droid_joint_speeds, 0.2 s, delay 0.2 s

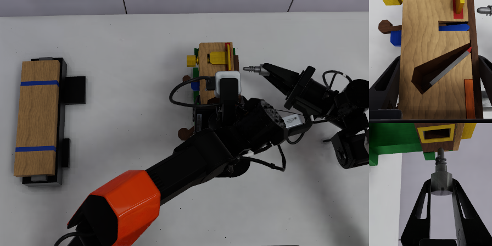R joints 11 121 -42 -82 44 -88, 436 -118 127, 56 83 -1, 8 -3 100, 22. L joints -59 124 -115 41 43 -42, 366 -18 145, 76 0 -65, 0 -100 -1, 80. Camera 75 57 913, 30 0 -95, -2 -100 0

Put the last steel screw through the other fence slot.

[0.01, 0.03, 0.04, -0.11, 0.05, -0.14, 1.00, 0.00, 0.00, 0.00, 0.00, 0.00, 0.00, 0.58]
